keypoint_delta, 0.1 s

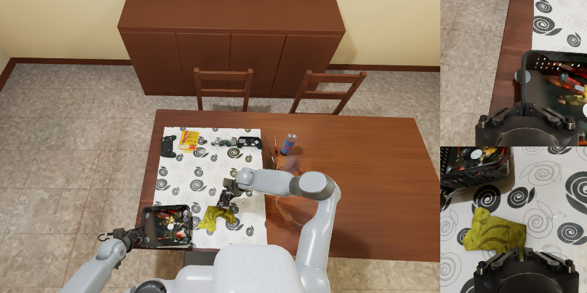R -13 1327 335, -44 87 -21, -1 23 97, 9. L -385 1298 225, 10 86 51, 99 -15 5, 6. Camera 1347, 0 89 47, 100 0 0

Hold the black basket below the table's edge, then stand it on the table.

R500500500500502509500498491 L498497528490502499502500500
